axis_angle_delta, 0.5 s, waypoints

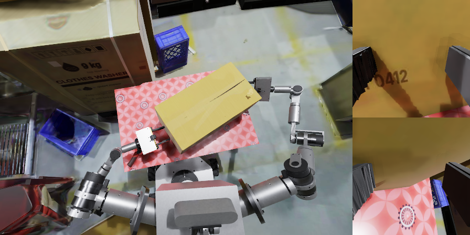R 555 -395 143, 28 86 -42, 74 9 67, 72. L 295 119 136, 31 -94 -11, -95 -31 -5, 72. Camera 103 65 1116, 28 -2 -96, -7 -100 0

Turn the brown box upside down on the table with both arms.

right position: -3.2 -0.5 -0.2; rotation: 0.93 0.38 -0.01 2.6; gripper: 7.2
left position: 2.3 1.4 0.0; rotation: 0.63 0.19 -0.75 4.8
